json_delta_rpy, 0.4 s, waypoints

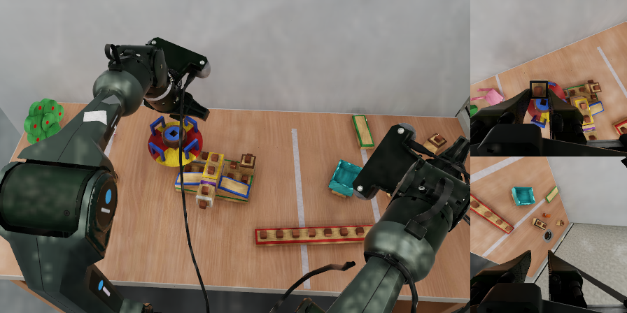R 208 -315 203, 50 -40 -77, 60 -48 64, 27. L 397 119 158, 45 -6 -89, -36 -93 -12, 31. Camera -112 -31 712, 58 3 -81, 6 -100 0

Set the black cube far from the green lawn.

{"right": {"position": {"x": 0.0, "y": 0.3, "z": -0.2}}, "left": {"position": {"x": -33.7, "y": 143.9, "z": 13.3}, "rotation": {"roll": 5.2, "pitch": 0.3, "yaw": 3.4}, "grip": 0.00}}
